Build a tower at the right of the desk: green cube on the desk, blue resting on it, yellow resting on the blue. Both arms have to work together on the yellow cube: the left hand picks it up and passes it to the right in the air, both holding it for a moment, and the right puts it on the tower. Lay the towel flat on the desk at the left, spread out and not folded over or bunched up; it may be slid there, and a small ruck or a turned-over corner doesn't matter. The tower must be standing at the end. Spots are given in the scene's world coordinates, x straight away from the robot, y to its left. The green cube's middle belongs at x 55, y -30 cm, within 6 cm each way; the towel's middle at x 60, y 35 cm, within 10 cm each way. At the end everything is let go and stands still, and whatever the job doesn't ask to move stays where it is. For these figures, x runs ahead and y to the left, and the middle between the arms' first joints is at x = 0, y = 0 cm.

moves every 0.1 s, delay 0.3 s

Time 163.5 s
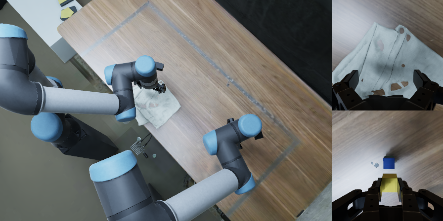C577 R568789289500600500524500403023 L480803345500600500596500472085

R509517501 L499526500
R505514501 L499521500
R502509499 L499515500
R501508499 L499512500
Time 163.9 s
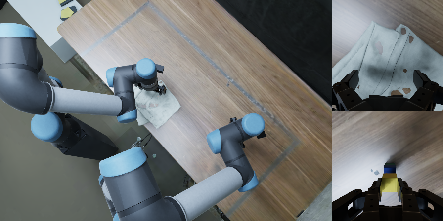C577 R572794290500600500524500403023 L480811345500600500596500472085

R501504499500501500523 L499508500
R501502499500501501523 L499506500
R501501499500500501523 L498504500
R501501499500500500515 L498503500
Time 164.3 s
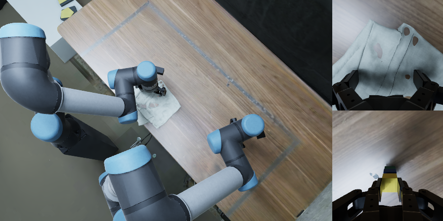C577 R573797290500600500524500403023 L480816345500600500596499472085

L498502500
L498502500
L498501500
L498501500
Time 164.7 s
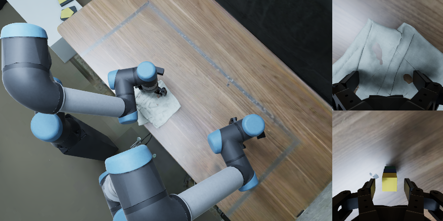C577 R573798290500600500524500403046 L480817345501600500596499472085

L498501500
L498501500
R501493500 L497501505
R500486500 L497501510
R499468500 L495501522
R497456499 L494501530
R492447498 L493501540
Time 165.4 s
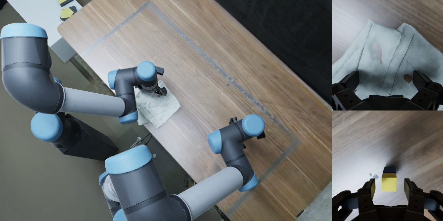C577 R573797290500600500523500403046 L480817346501600500596499472085

R488447497 L493501543
R488459498 L493501546
R491471499 L492501545
R495486500 L492501546
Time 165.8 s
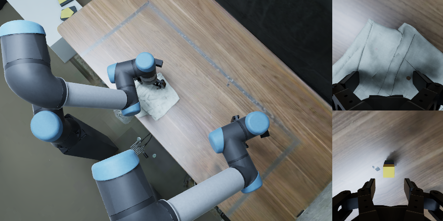C577 R571782290500600500523500403046 L479817357501600500596499472085

R498492501 L492501545
R500497501 L492501546
R500497501 L492501545
R500498501 L492502546
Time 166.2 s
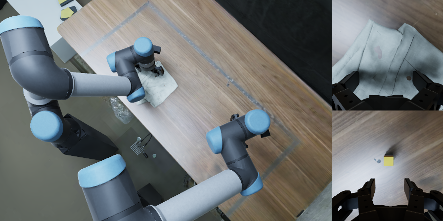C577 R568773289500600500523500403046 L476817374501600500596499472085

R500498501 L492502546
R500498501 L492502546
R500498501 L492501545
R500498501 L492501545
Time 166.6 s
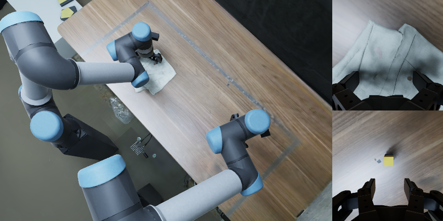C577 R568773289500600500523500403046 L474817390501600500596499472085

L492501545
L492501546
L492502546
L492502542
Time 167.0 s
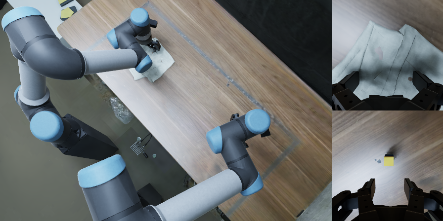C577 R568773289500600500523500403046 L472817406500600500596499472085

L493502539
L494501528
L495502520
L496494509
